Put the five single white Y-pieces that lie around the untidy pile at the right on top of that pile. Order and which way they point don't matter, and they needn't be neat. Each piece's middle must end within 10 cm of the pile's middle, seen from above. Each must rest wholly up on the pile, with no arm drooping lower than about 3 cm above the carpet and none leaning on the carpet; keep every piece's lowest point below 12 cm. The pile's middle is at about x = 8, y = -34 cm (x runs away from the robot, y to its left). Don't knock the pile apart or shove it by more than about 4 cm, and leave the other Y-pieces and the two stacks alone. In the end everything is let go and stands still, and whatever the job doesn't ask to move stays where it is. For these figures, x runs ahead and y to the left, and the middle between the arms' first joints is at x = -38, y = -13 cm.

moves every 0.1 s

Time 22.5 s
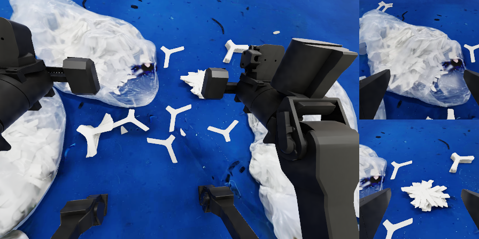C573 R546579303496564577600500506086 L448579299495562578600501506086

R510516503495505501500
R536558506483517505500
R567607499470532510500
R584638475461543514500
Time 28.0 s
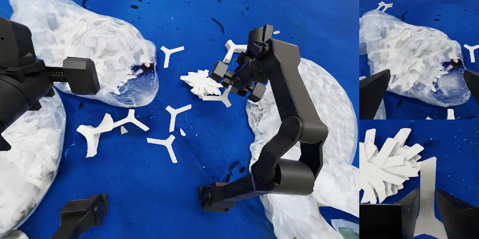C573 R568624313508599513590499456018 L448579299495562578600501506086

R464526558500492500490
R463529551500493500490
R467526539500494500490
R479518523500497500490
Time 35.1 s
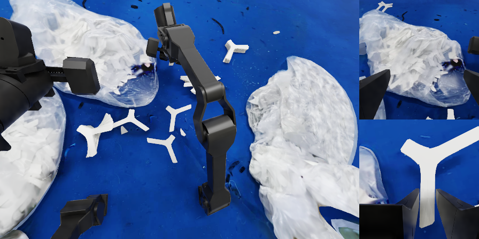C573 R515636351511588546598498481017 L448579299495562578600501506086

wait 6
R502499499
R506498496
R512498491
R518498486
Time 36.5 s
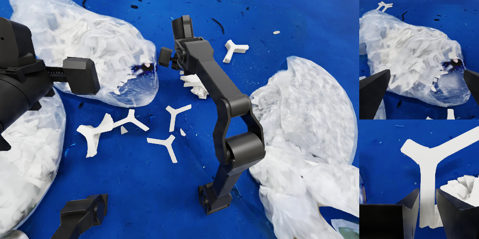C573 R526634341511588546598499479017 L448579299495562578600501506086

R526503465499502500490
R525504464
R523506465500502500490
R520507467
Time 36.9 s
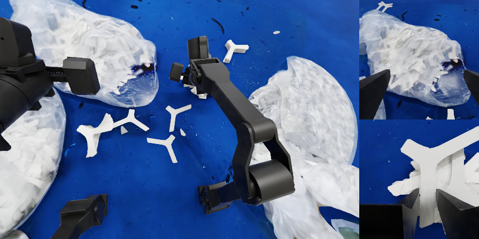C573 R538635325512588546597499476017 L448579299495562578600501506086

R517507472500501499490
R512506478
R507503487
R503501494
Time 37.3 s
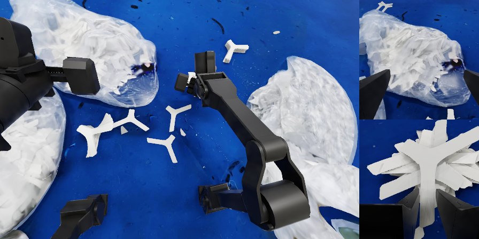C573 R542636318513588546597498476017 L448579299495562578600501506086

hold
hold
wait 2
R500498500500501500525
R499496500500501500525
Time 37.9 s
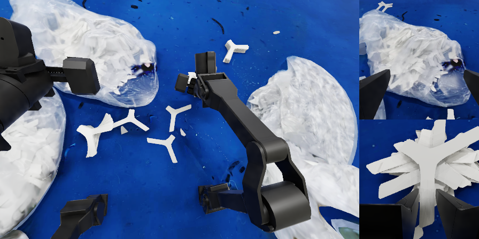C573 R542636318513588546597498476028 L448579299495562578600501506086

R499487501500500500523
R501481500
R491476495498494500500
R482474490496487499500
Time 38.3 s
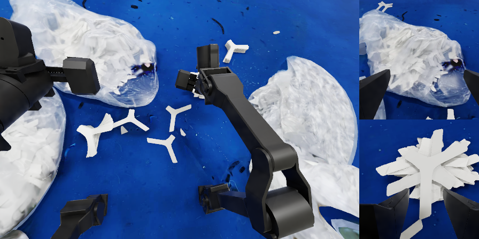C573 R540628317512588545598497480041 L448579299495562578600501506086

R486483492497490499500
R496494497499497499500
hold
hold
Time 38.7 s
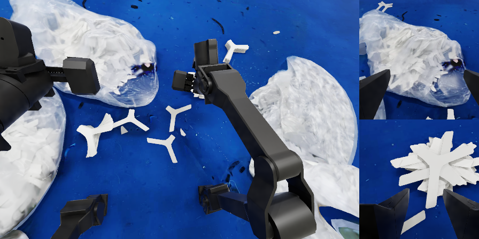C573 R537625315509589544599496487041 L448579299495562578600501506086

hold
hold
R491503498499495500500
R466512493495483499500
R437524482490468497500
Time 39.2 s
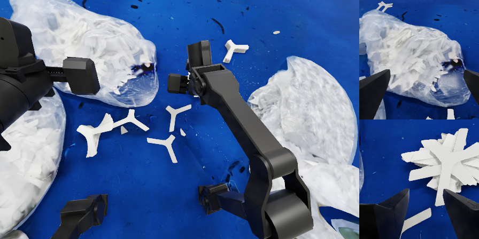C573 R529628313504591542600495502041 L448579299495562578600501506086

R415532468486456495500
R407536454485449495500
R410536443486448495500
R423532439487451496500
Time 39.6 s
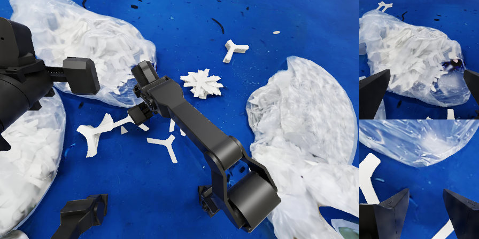C573 R498640297490597523580495559041 L448579299495562578600501506086

R443524445490461497500
R467515464494475498500
R487506485498490499500
R498502497
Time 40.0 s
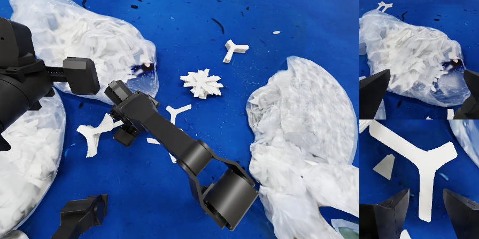C573 R482647281487599508552500585041 L448579299495562578600501506086

hold
hold
hold
R500502501500500500487
R499503502500500500487
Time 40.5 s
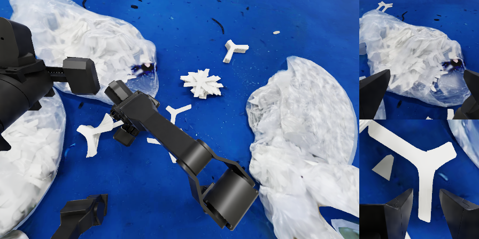C573 R482647281487599508552500585032 L448579299495562578600501506086

R499504501
R499504501500501500506
R499504501
R498505501
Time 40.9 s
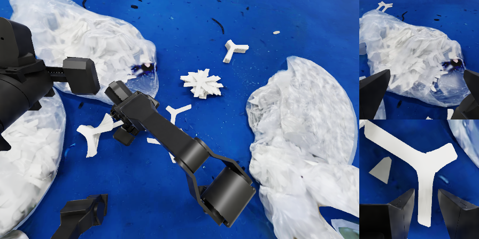C573 R482649282487599508553500585028 L448579299495562578600501506086

R498505501
R499505501
R499504501
R500503500
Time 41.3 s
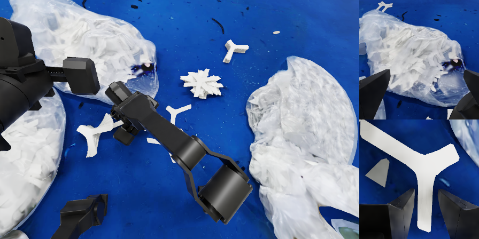C573 R482650282487599508553500585028 L448579299495562578600501506086

hold
hold
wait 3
R500500500500501499472
R500500500500501499472
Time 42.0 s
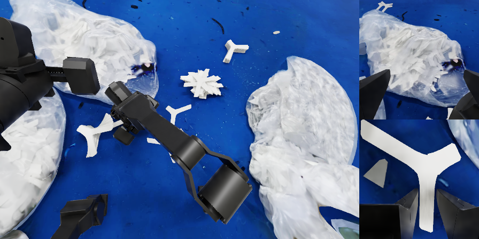C573 R482651282488599509554499584019 L448579299495562578600501506086

R499501499500500500481
R500501499500500500482
R500500499500500500482
R502498501
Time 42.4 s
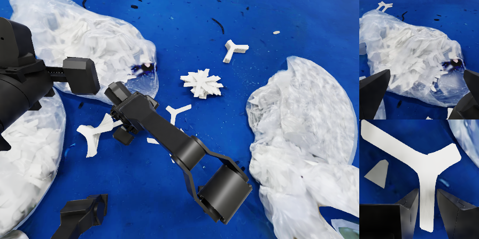C573 R482651282487599509554499584019 L448579299495562578600501506086

R503498501
R506498502
R509499503
R518489506
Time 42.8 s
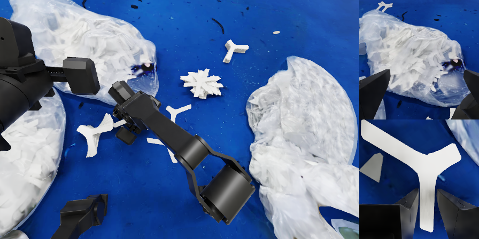C573 R485650283488599508554499584019 L448579299495562578600501506086

R526480508
R526467510500507500490
R522460511500514500490
R525456515501518501490
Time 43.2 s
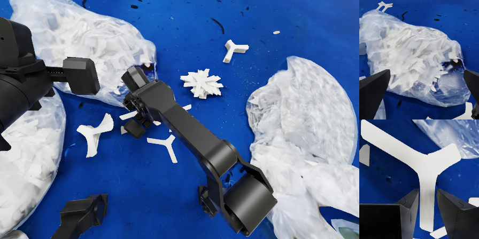C573 R494637287489599509563500577019 L448579299495562578600501506086

R532457519501518500490
R536456521500517500490
R535455520500517500490
R521473512501511500490
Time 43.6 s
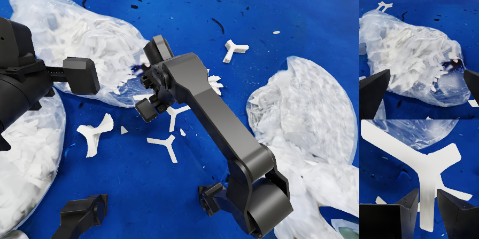C573 R507621295491599512579500561019 L448579299495562578600501506086

R507491504501504500490
hold
hold
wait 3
R507503508500504500490
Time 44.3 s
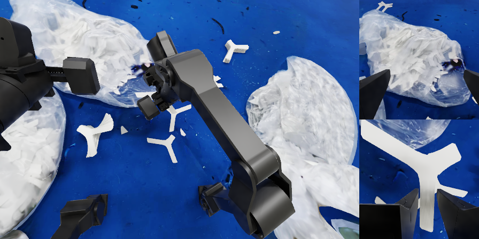C573 R508620296492599512580499559019 L448579299495562578600501506086

R526511526500513500490
R553522545500524500490
R576530554500532500490
R586533549500533500490
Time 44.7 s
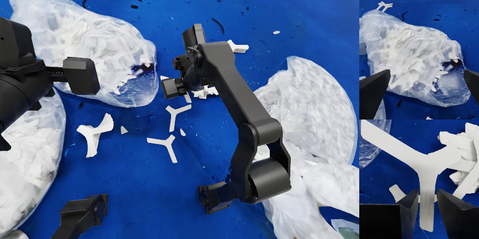C573 R530629313496599514596499529019 L448579299495562578600501506086

R580530535500529500490
R555519520500519500490
R523508508500508500490
R503502502
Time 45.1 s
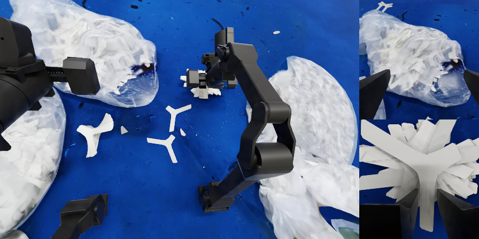C573 R549636320500599515600499507019 L448579299495562578600501506086

R499500500
hold
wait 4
R500497500500500500523
R501496500500500500523
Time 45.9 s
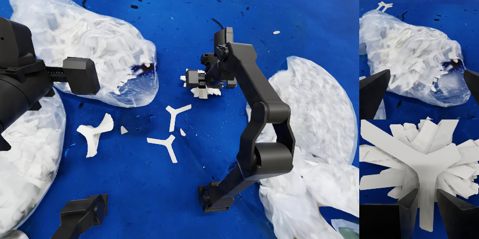C573 R548636320500599514600499507030 L448579299495562578600501506086

R500488500500500500521
R500481501
R489469489500506500500
R478461477500511500500
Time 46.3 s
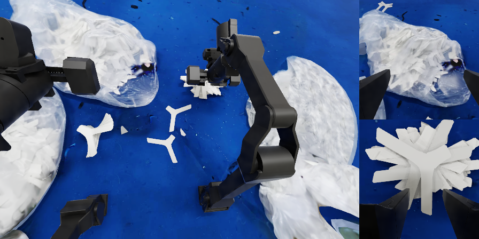C573 R546627318501599514600499503040 L448579299495562578600501506086

R482474482500508501500
R495491494
R502501500
hold
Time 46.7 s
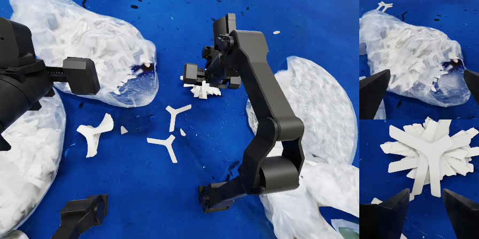C573 R543622315501599515600499497040 L448579299495562578600501506086

hold
hold
hold
R495503498
R486511493500501500500
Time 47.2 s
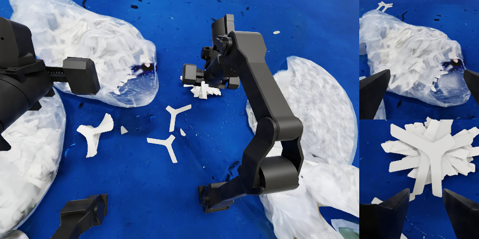C573 R543622315501599515600499498040 L448579299495562578600501506086

R473523485
R463530476500503500500
R460536468500503500500
R461538461500503499500
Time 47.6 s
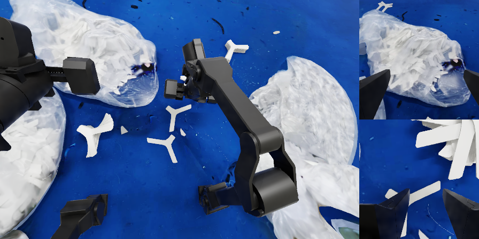C573 R528635303502599514600499494040 L448579299495562578600501506086

R466537458500503499500
R474533459
R482525466500502500500
R491516478
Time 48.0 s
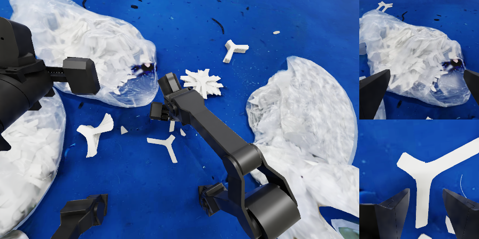C573 R519647288503599514600498492040 L448579299495562578600501506086

R496505492
hold
hold
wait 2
R500501500501501501488
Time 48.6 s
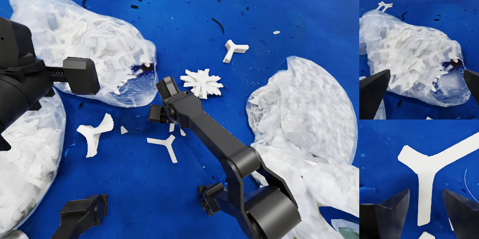C573 R518647287503599515600498491036 L448579299495562578600501506086

R500504500501501501488
R500505499
R500505499500501500506
R499505499
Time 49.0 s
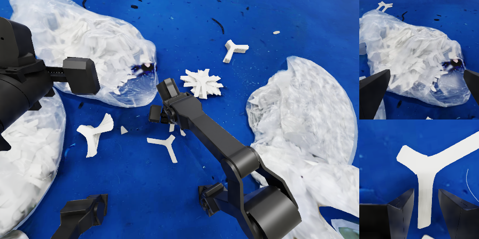C573 R518649287503599516599499490029 L448579299495562578600501506086

R499506499
R500505499
R500505499
R500504499
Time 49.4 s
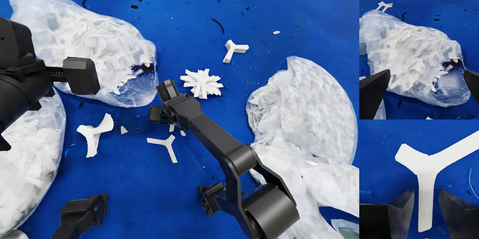C573 R518650287503599516599499490029 L448579299495562578600501506086

R500502499
hold
hold
hold
R500501499500501501471
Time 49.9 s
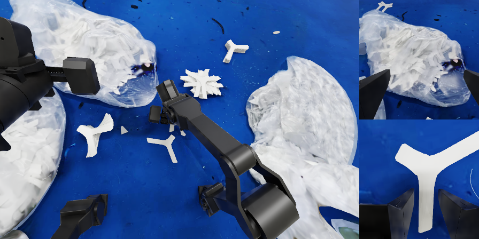C573 R518651287502599516599499490024 L448579299495562578600501506086

R501501499499501500471
R500500500500500500481
R500500500500500500482
R500500499500500500482
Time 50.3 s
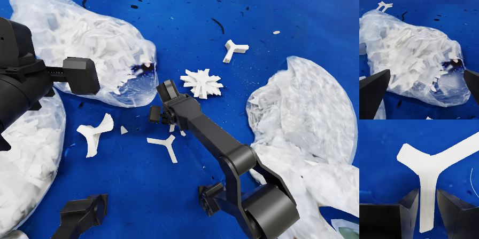C573 R518651287502599516599499489019 L448579299495562578600501506086

R500490500
R500480500
R501463498500499500490
R502453495500497500490
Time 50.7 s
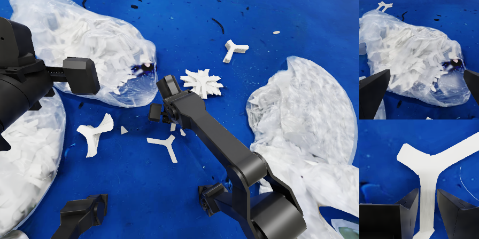C573 R519641286503599515599499490019 L448579299495562578600501506086

R503449491500496500490
R505450487500497500490
R503469493
R501489497
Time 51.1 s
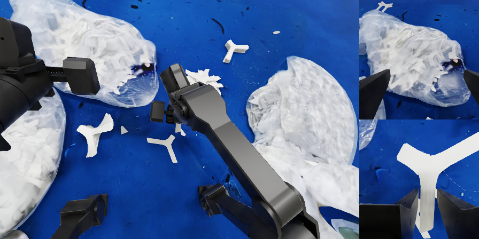C573 R520625283503599515600499493019 L448579299495562578600501506086

hold
hold
hold
hold
R502500510
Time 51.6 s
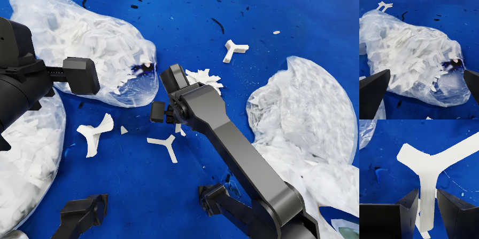C573 R520626283503599515600499493019 L448579299495562578600501506086

R510502532500499500490
R525506559
R541513576500498500490
R553519577
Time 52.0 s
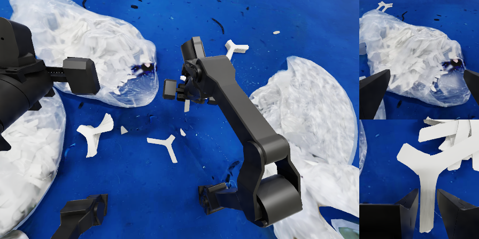C573 R532630307502599515600499495019 L448579299495562578600501506086

R555521563501498500490
R540516540
R517508516
R502501503
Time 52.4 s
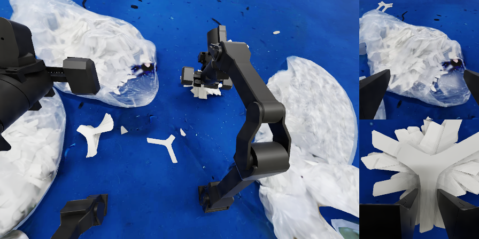C573 R544636321502599515600499496019 L448579299495562578600501506086

hold
hold
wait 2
R500498501500500500523
R500497500500500500523
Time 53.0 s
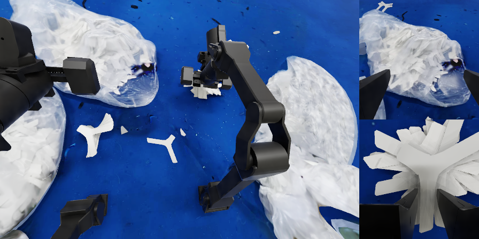C573 R544635321501599515600499496030 L448579299495562578600501506086

R500488500500500500521
R500481500
R496474492500493500500
R491473481500486500500
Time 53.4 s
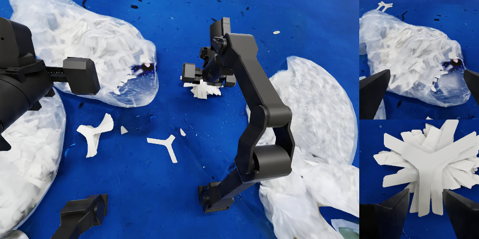C573 R543627319500599515600499501040 L448579299495562578600501506086

R494483485500489500500
R497495495500496499500
hold
hold
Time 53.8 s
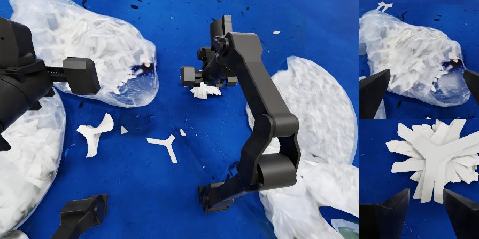C573 R542624316500599515600499508040 L448579299495562578600501506086

hold
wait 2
R497500498
R490502492500498500500
R480505484500497500500
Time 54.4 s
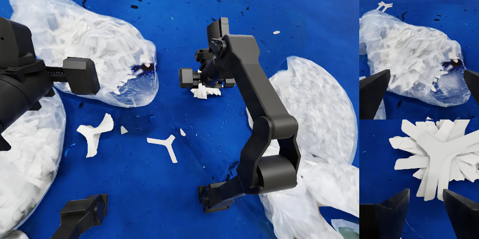C573 R539625314499599515599499510040 L448579299495562578600501506086

R470508475500495500500
R465510465500494500500
R463514457500493500500
R464517450500492500500
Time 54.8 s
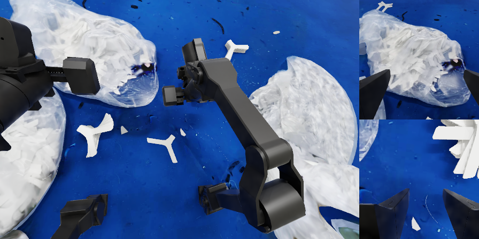C573 R526629299498599515598499519040 L448579299495562578600501506086

R468520444499491500500
R473522441500491500500
R480523441500492500500
R486525442500492500500
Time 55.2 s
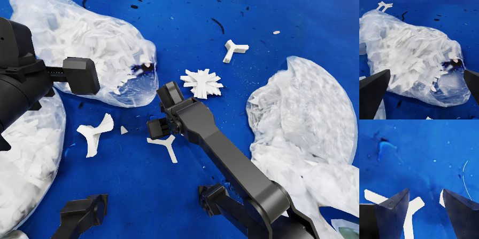C573 R517637278497599514595499530040 L448579299495562578600501506086

R492524447500492500500
R498523453500493500500
R501519462501495500500
R502515473501496500500
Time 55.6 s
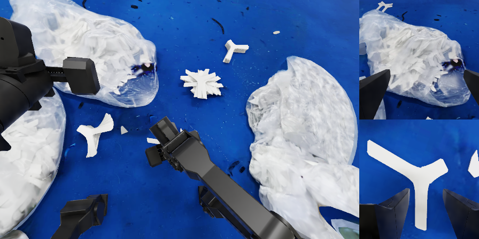C573 R516646258495599515592499539040 L448579299495562578600501506086

R502509484
R501503494
hold
hold
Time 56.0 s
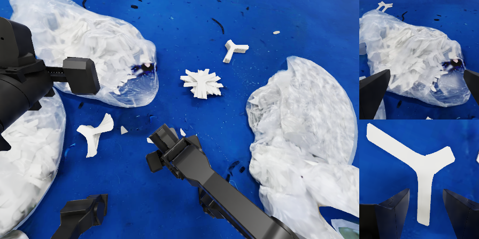C573 R516647255495599515591498541040 L448579299495562578600501506086

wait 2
R500501500500500501488
R500504499500500501488
R500505499
R500505499499501500505
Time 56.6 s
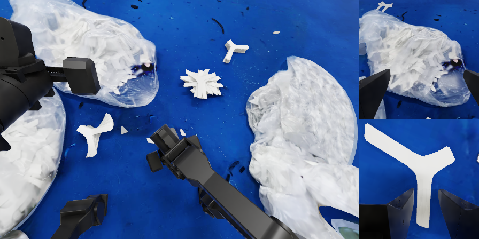C573 R517648255494599516592499540030 L448579299495562578600501506086

R500505500
R500505499
R500505499
R500505499
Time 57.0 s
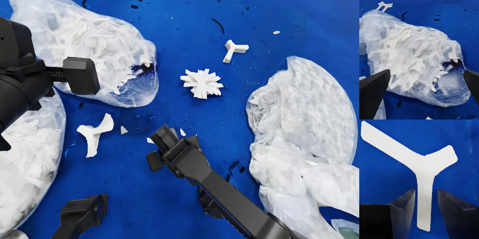C573 R516650255495599515592499540027 L448579299495562578600501506086

R500503499
R501502499
hold
hold
hold
